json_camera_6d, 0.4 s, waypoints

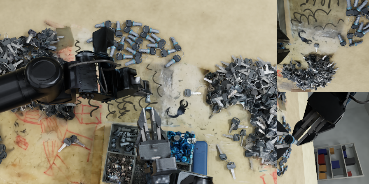R 25 59 920, -13 -95 28, 98 -8 18, 16. L 17 -5 921, 61 16 77, 78 -25 -57, 12. Camera 1073, 0 -27 -96
{"right": {"position": [0.025, 0.059, 0.920], "rotation": [0.149, -0.296, -0.944, 0.981, -0.078, 0.179], "gripper": 0.016}, "left": {"position": [0.017, -0.005, 0.921], "rotation": [-0.106, -0.954, 0.281, 0.782, -0.254, -0.568], "gripper": 0.012}}

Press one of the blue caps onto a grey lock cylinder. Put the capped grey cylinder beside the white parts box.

{"right": {"position": [0.023, 0.055, 0.923], "rotation": [0.263, -0.329, -0.907, 0.964, 0.048, 0.262], "gripper": 0.000}, "left": {"position": [0.017, -0.005, 0.920], "rotation": [-0.105, -0.954, 0.280, 0.783, -0.253, -0.569], "gripper": 0.000}}
